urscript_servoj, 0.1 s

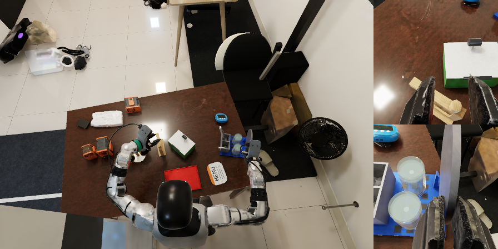R joints -7 -62 -16 -3 64 38 -6, 330 -363 140, 86 -15 -48, -17 -99 1, 6. L joints -60 63 -21 4 -49 51 -41, 378 124 201, 55 -67 -50, -78 -62 -3, 34. Camera -32 -31 1135, 46 0 -89, -3 -100 -1
servoj([-0.1140, -1.0866, -0.2753, -0.0559, 1.1255, 0.6658, -0.1045]) # right
rq_move(236) # right
servoj([-1.0491, 1.0981, -0.3593, 0.0629, -0.8513, 0.8833, -0.7122]) # left
rq_move(143) # left

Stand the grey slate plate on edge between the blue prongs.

rq_move(255) # right
servoj([-0.9681, 1.0064, -0.1502, -0.1650, -1.0661, 1.1414, -0.2537]) # left
rq_move(138) # left
